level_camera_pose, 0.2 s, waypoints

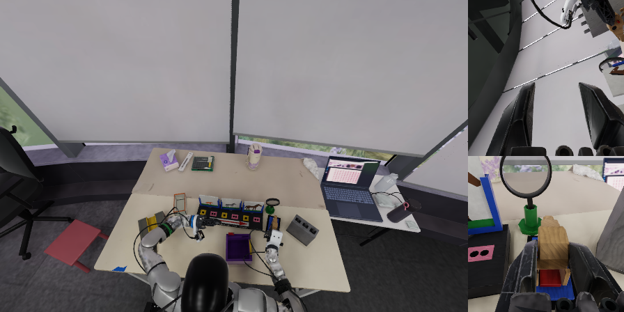R 238 939 366, 27 22 94, 96 0 -27, 26. L -48 838 349, 98 -18 -10, 20 85 48, 40. Camera 1019, 2 74 67, 100 -3 0
R560735342527522594596500473026 L488710337598482490520585548040

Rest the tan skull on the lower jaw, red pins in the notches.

R559735342527522594596500472000 L488709337598483490520586548040
